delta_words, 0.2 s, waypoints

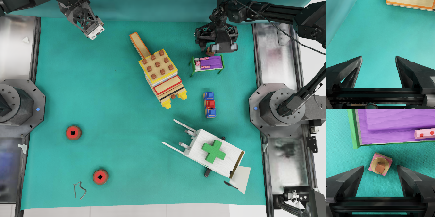R 230 806 392, 3 98 -20, -100 2 -7, 57. L -188 628 378, 17 97 15, 63 1 -78, 56. Camera 826, 5 98 18, 100 -5 0

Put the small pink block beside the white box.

R left 2 down 3 near 1 ccw 1 L right 0 tipaway 0 open 1
